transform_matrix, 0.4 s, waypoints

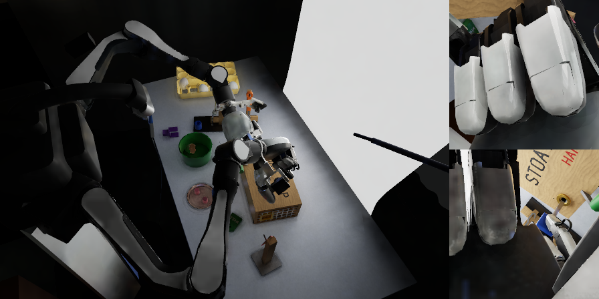R 446 -190 224, 1 -42 -91, -81 -53 24, 95, tips 28 134 69, 31 10 79, 22 72 5, 35 72 -11, 51 70 -24. L 449 29 154, 1 0 -100, -21 -98 0, 11, tips 38 -90 69, 36 -51 70, 19 -71 12, 34 -70 -2, 41 -78 -26. Camera 122 -570 1023, 22 56 -80, 93 -37 0
right matrix: 0.585 -0.811 0.007 0.446 -0.734 -0.534 -0.419 -0.190 0.344 0.240 -0.908 0.224; gripper: 0.095; thumb: 0.028 0.134 0.069; index: 0.031 0.010 0.079; middle: 0.022 0.072 0.005; ring: 0.035 0.072 -0.011; little: 0.051 0.070 -0.024
left matrix: 0.979 -0.206 0.007 0.449 -0.206 -0.979 0.001 0.029 0.007 -0.003 -1.000 0.154; gripper: 0.011; thumb: 0.038 -0.090 0.069; index: 0.036 -0.051 0.070; middle: 0.019 -0.071 0.012; ring: 0.034 -0.070 -0.002; little: 0.041 -0.078 -0.026

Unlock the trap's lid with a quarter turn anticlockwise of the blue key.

right matrix: 0.586 -0.810 0.007 0.446 -0.734 -0.535 -0.419 -0.190 0.343 0.241 -0.908 0.224
left matrix: 0.979 -0.206 0.000 0.450 -0.206 -0.979 0.005 0.027 -0.001 -0.005 -1.000 0.148; gripper: 0.000
